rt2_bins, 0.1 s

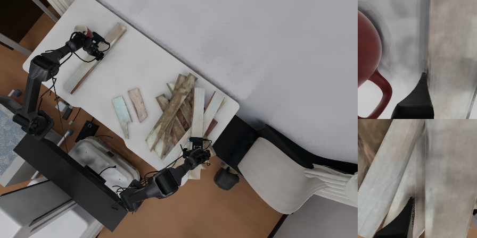R 346 -445 85, -1 1 -100, 54 -84 -1, 92. L 471 367 26, -1 0 -100, -3 -100 0, 65. Camera 356 -325 1443, 7 5 -100, 59 -81 0

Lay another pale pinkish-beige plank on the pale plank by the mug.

0 128 128 128 128 128 128 33 128 128 128 128 128 128 173
